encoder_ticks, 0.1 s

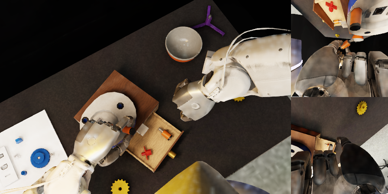R joints 144 -37 -76 117 -135 -20 19, 352 -200 157, 27 -22 -94, -7 -97 21, 27, tips -43 -76 195, -40 -113 198, -22 -78 99, -2 -81 93, 16 -87 81. L joints 91 -50 -30 111 -102 -27 -4, 373 -5 173, 5 -62 -79, 77 -47 42, 18, tips -41 81 188, -40 112 194, -20 79 100, 0 81 94, 18 85 83. Camera 222 31 955, 26 -15 -95, -50 -86 0
3688,1627,1184,3380,510,1816,2269,27,-43,-76,195,-40,-113,198,-22,-78,99,-2,-81,93,16,-87,81,3088,1477,1711,3313,884,1735,1999,18,-41,81,188,-40,112,194,-20,79,100,0,81,94,18,85,83

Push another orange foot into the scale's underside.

3688,1627,1184,3380,510,1816,2269,26,-43,-75,195,-40,-113,198,-22,-78,99,-2,-81,93,16,-87,81,3069,1459,1723,3296,935,1703,2033,0,-41,81,188,-40,112,194,-20,79,100,0,81,94,18,85,83
